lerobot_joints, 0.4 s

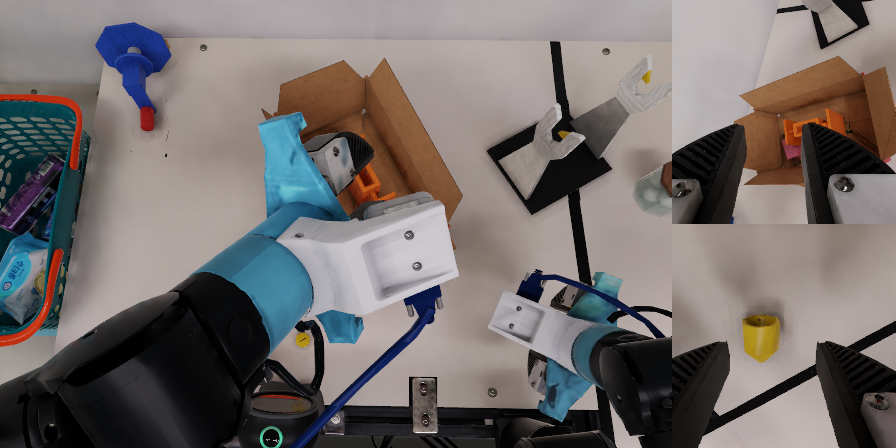R joints 6 50 -31 -8 65 -57, 146 -299 84, 20 -10 -97, 89 -39 22, 58. L joints -70 87 -98 28 66 13, 250 -50 329, 62 -41 -66, -78 -26 -57, 36. Camera 110 -32 700, 27 1 -96, 1 -100 -1
{"right_j1.pos": 5.6, "right_j2.pos": 50.2, "right_j3.pos": -31.3, "right_j4.pos": -7.7, "right_j5.pos": 65.3, "right_j6.pos": -56.5, "right_grip.pos": 62, "left_j1.pos": -69.8, "left_j2.pos": 87.4, "left_j3.pos": -97.7, "left_j4.pos": 27.8, "left_j5.pos": 66.0, "left_j6.pos": 12.6, "left_grip.pos": 38}

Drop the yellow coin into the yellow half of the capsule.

{"right_j1.pos": 5.6, "right_j2.pos": 50.2, "right_j3.pos": -31.3, "right_j4.pos": -7.7, "right_j5.pos": 65.3, "right_j6.pos": -56.5, "right_grip.pos": 62, "left_j1.pos": -69.7, "left_j2.pos": 85.0, "left_j3.pos": -93.0, "left_j4.pos": 22.6, "left_j5.pos": 65.8, "left_j6.pos": -5.8, "left_grip.pos": 43}
